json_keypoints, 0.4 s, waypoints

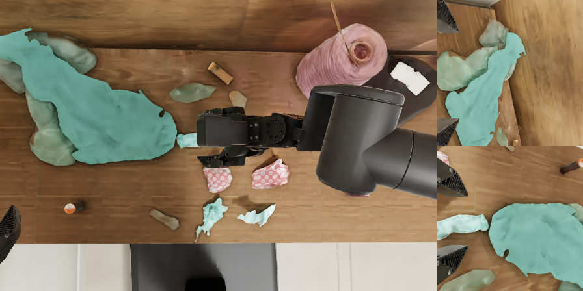R 366 2 63, 0 56 -83, 100 0 0, 68. L 270 341 208, 79 -20 -58, -26 -96 -4, 108. Camera 306 -3 708, 7 -4 -100, -1 -100 4
{"right": {"points": [365.8, -65.9, 162.0, 322.2, 1.7, 62.8, 409.9, 1.8, 63.1]}, "left": {"points": [175.1, 364.5, 277.8, 253.3, 279.4, 206.1, 287.0, 402.8, 210.7]}}

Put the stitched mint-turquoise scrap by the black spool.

{"right": {"points": [367.7, -65.3, 119.7, 323.4, 2.2, 20.6, 411.4, 2.3, 20.3]}}
